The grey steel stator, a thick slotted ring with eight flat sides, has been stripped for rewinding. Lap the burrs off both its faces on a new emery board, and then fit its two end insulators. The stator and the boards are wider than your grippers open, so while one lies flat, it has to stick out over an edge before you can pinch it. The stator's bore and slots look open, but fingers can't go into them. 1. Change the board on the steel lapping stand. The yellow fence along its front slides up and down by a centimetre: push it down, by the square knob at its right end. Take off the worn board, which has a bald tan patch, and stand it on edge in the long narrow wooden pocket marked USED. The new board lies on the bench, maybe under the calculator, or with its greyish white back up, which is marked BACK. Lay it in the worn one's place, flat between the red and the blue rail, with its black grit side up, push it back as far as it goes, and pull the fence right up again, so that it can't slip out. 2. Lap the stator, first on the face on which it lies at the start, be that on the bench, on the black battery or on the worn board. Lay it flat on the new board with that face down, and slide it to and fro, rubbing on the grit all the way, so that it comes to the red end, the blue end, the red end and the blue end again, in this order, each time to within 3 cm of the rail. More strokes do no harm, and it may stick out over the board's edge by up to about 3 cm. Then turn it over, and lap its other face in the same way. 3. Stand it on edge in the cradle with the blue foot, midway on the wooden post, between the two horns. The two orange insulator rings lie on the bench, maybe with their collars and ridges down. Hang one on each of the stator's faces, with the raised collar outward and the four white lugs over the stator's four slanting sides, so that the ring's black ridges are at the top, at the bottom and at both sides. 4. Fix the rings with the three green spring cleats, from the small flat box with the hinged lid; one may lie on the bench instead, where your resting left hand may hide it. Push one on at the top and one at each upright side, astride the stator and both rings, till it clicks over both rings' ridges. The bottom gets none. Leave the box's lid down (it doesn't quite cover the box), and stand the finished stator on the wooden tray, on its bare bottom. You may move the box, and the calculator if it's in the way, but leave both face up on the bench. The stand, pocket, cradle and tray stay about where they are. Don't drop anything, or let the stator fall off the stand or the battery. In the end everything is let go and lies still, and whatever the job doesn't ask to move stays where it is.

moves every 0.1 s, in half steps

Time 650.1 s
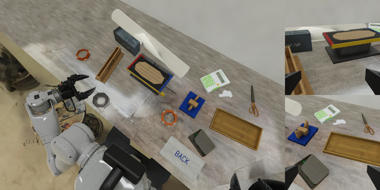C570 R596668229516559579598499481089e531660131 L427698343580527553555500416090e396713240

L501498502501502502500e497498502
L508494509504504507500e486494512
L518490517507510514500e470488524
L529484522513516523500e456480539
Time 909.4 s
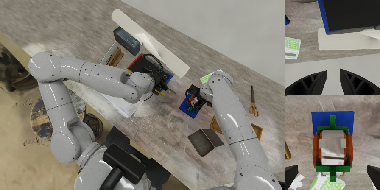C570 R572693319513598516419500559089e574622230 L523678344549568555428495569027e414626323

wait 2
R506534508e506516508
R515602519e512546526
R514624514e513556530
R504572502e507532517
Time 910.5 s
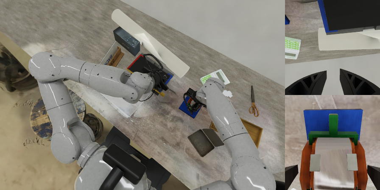C570 R574710321513598517420500559083e576629233 L523678344549568555428495569027e414626323

R501498502500500500460
R500500500500498500460
R500500500500498500460
R500500500500500500460
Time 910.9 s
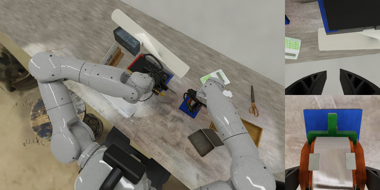C570 R574710321512598517419500559071e576628233 L523678344549568555428495569027e414626323

R500500500500500500460
R500456500
R500410500
R504378509
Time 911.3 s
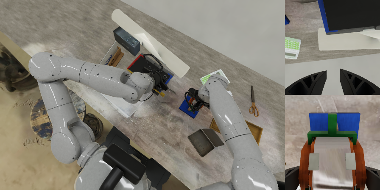C570 R573701320511598514419501559071e575625232 L523678344549568555428495569027e414626323

R504370514506502498490
R502420511
R502466511
R502492503
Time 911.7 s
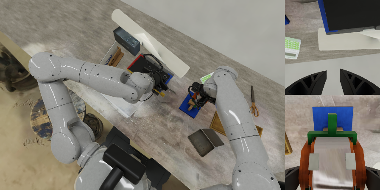C570 R574689321512598516419500559071e573620231 L523678344549568555428495569027e414626323

R502492503
R502492503
R502492503
R501492504
R501492504
R539502494503514501490e506504491
R636530463504554502490e526520471
R744566406502596503490e545542449
R681552419499568503490e534532461
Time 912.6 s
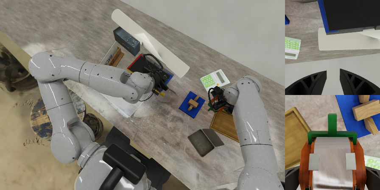C570 R603697310517598511449499586071e578625225 L523678344549568555428495569027e414626323

R680562384497572499490e531534456
R681570361500584500490e530538451
R651556374492562496490e524530460
R575532422496532498490e512516478
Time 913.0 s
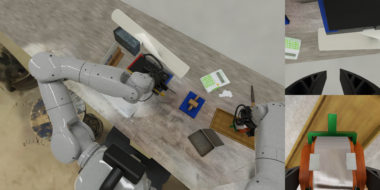C570 R633708287521598499491503600071e583631218 L523678344549568555428495569027e414626323

R517506489506512501490e502502492
R517502482499508498490
R504496499
R501496504
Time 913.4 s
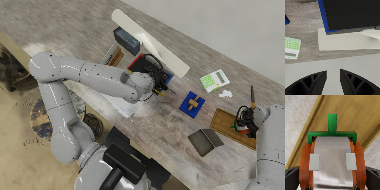C570 R635709285521598500496500600071e583631217 L523678344549568555428495569027e414626323

R501496504
R499496503
R499496503
R499496503
hold
R499504503
R499510503
R498518504
R498520501
R497518499501500497490
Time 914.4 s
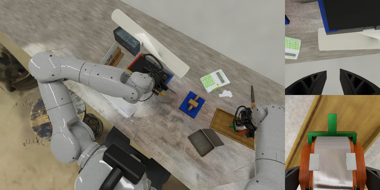C570 R634712286521598501496500600071e584632217 L523678344549568555428495569027e414626323

R497516499
R497514499
R502512499
R502514499
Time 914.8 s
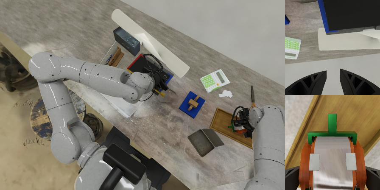C570 R634715286522598501496500600071e584633217 L523678344549568555428495569027e414626323

R500512500
R500510500
R500510500
R500510500
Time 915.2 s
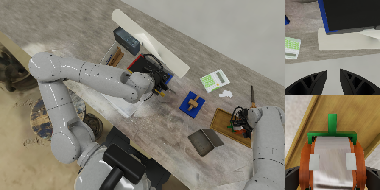C570 R634716286522598501496500600071e584633217 L523678344549568555428495569027e414626323

R500508500
R500506500
R500506500
R500508500
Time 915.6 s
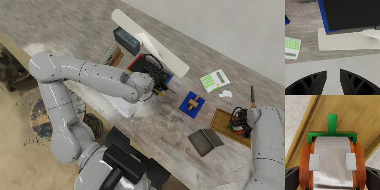C570 R634718286522598501496500600071e584634217 L523678344549568555428495569027e414626323

R500508500
R500508500
R500506500
R500506500
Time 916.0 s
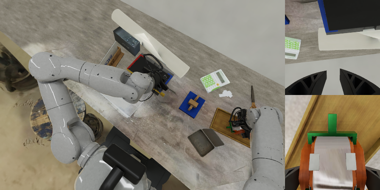C570 R634719286522598501496500600071e584634217 L523678344549568555428495569027e414626323

R500508500
R500508500
R500508500
R500506500
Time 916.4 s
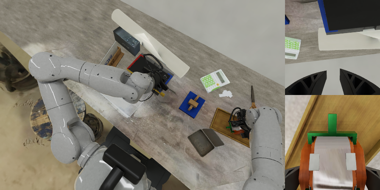C570 R634720286522598501496500600071e584634218 L523678344549568555428495569027e414626323

hold
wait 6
R499502498500502500520
R499502498500502500520
R499502498500500500517
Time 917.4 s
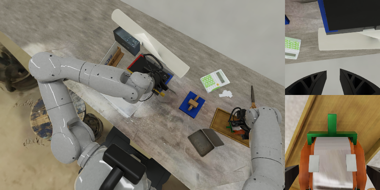C570 R634720286523597501497499600088e584634218 L523678344549568555428495569027e414626323

hold
R492470498
R485440495
R483424499
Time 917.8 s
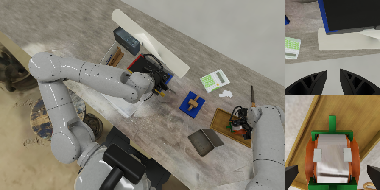C570 R632712286523597501497500600089e584632216 L523678344549568555428495569027e414626323

R482426498
R489456498
R497484499
R499502496
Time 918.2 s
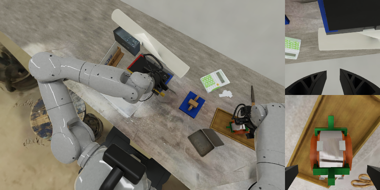C570 R631705286523597502497499600089e583628214 L523678344549568555428495569027e414626323

R499502496
R499502496
R499502496
R499500496
R499500496
R484502494501504504500e501498490
R443504483503514512500e502494470
R394504467504524524500e504490447
R360502456501528531500e501492437
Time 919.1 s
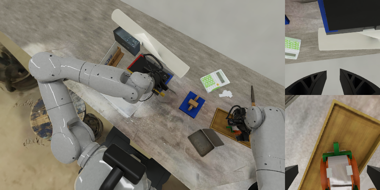C570 R615705282511599501511498599089e583627208 L523678344549568555428495569027e414626323

R363500452499524527500e501494440
R402498464499514520500e500498457
R457498483499504510500e500500481
R491500494
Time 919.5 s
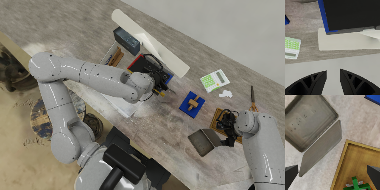C570 R600705277500600500520500598089e583627201 L523678344549568555428495569027e414626323

hold
hold
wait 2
R499500498500500500460
R499500498500500500460
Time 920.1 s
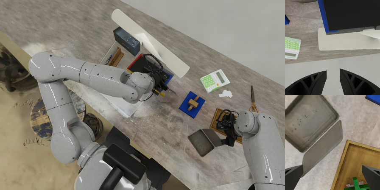C570 R600705276500600500520500598076e583627200 L523678344549568555428495569027e414626323

R500500500500500500460
R500500500500500500460e491480508
R500508500500500500460e491476511
R503512498499500498471
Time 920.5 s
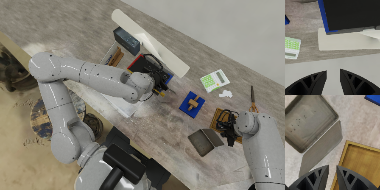C570 R600706276500600501520499598006e582624201 L523678344549568555428495569027e414626323

R501522497497500499490
R500526500
R500530500
R497528499e496494512
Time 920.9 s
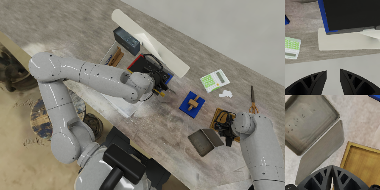C570 R600711276500600500520500598000e582625202 L523678344549568555428495569027e414626323

R497530499e496492512
R499528498499502498500
R497526499
R496526498
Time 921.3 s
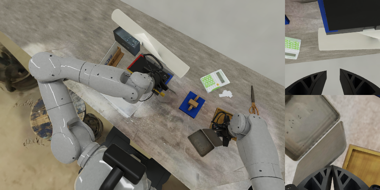C570 R599717277500600501521499598000e582625204 L523678344549568555428495569027e414626323

R491520494
R486514490
R480506487
R478500485
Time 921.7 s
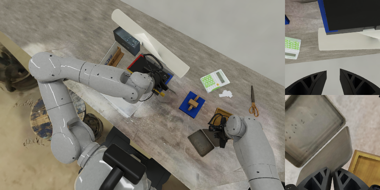C570 R596719274500600500521500598000e583625203 L523678344549568555428495569027e414626323

R476498485
R476500485
R476502485
R477502484
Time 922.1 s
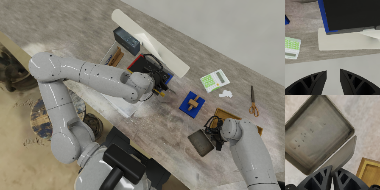C570 R591719271500600500521500598000e582625199 L523678344549568555428495569027e414626323

R477504484
R478506485
R478508485
R478510485
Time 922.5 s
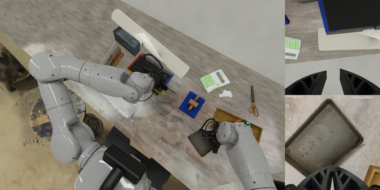C570 R587720268500600500521500598000e582625196 L523678344549568555428495569027e414626323

R480514487
R480516487
R487510492
R490510492
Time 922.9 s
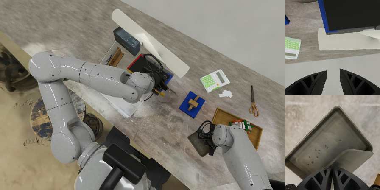C570 R583723266500600500521500598000e583626195 L523678344549568555428495569027e414626323

R491512494
R490512492
R491514494
R491516494
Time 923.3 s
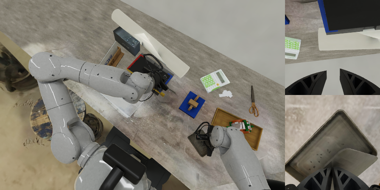C570 R582725266500600500521500598000e583627194 L523678344549568555428495569027e414626323

R491516494
R495510496
R497510495
R498512497
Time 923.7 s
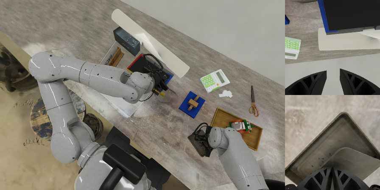C570 R581727265500600500521500598000e583627194 L523678344549568555428495569027e414626323

R495514496
R495512496
R496510498
R498508497
